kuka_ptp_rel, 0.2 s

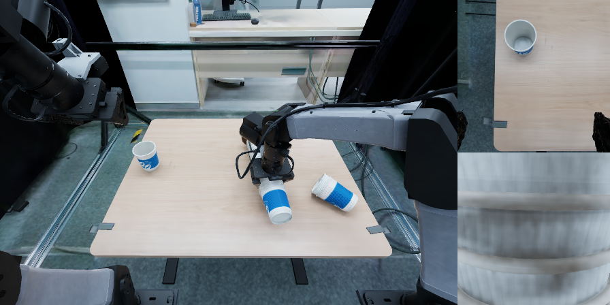R joints 44 122 96 -62 5 36, 310 -34 50, 8 -5 -100, 11 -99 5, 70. L joints 11 77 99 -83 6 11, 278 350 312, 48 -1 -88, -2 -100 0, 94. Camera -52 85 547, 70 1 -71, 0 -100 -1

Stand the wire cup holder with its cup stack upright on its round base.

R: PTP_REL {A1 -0.89, A2 -1.03, A3 -1.45, A4 0.58, A5 -0.14, A6 -7.58}
R: GRIP(67.3)
